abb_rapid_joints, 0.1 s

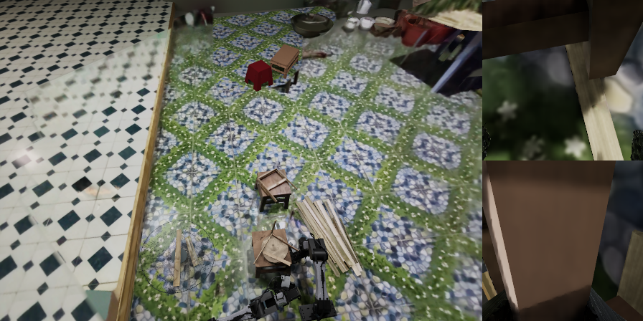R joints -9 159 81 -32 -48 -16, 329 -232 104, -11 77 -63, -8 -64 -76, 35. L joints -78 162 100 -6 -33 -56, 197 -184 106, 59 -21 -78, -28 -96 4, 93. Camera -8 147 1897, 59 -9 -81, -14 -99 0
T_ROB_R: MoveAbsJ [-8.6,158.7,81.4,-32.5,-48.4,-16.3], vmax, fine, tool0;
T_ROB_R: g_MoveTo 34.8;
T_ROB_L: MoveAbsJ [-78.1,162.0,100.3,-5.5,-33.2,-56.0], vmax, fine, tool0;
T_ROB_L: g_MoveTo 92.6;

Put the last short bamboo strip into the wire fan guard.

T_ROB_R: MoveAbsJ [-8.7,158.5,81.3,-34.5,-55.2,-16.3], vmax, fine, tool0;
T_ROB_R: g_MoveTo 0.0;
T_ROB_L: MoveAbsJ [-79.3,168.9,112.7,-11.0,-37.3,-54.3], vmax, fine, tool0;
T_ROB_L: g_MoveTo 93.8;
